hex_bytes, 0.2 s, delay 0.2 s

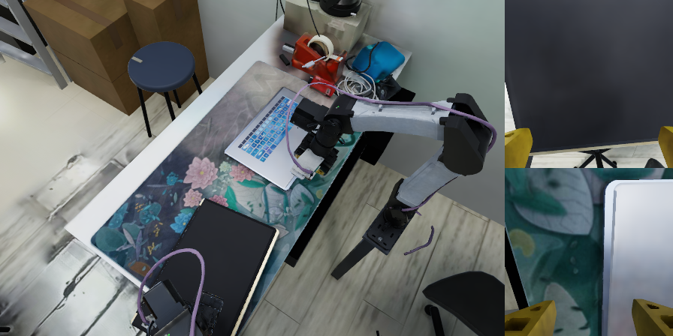R 168 809 480, -14 99 2, -81 -13 57, 51. L -116 815 58, 2 99 17, 36 -16 92, 87. Camera 899, 0 87 50, 100 0 0

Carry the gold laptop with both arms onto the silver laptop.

91479B7CC71888480E7688AD7607A36E283E7B616A
